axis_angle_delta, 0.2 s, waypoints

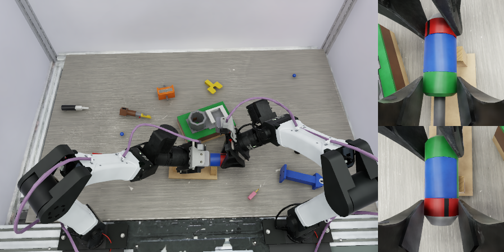R 213 -95 80, -8 81 -57, 98 -6 -21, 42. L 213 -29 79, 13 -88 -46, -94 5 -34, 41. Camera -182 16 959, 51 -1 -86, -3 -100 -1

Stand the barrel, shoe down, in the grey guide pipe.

right position: 0.1 0.2 0.3; rotation: 0.27 0.96 -0.05 9.4; gripper: 3.1
left position: -0.1 0.0 0.0; rotation: -0.62 0.34 -0.71 0.1; gripper: 3.0
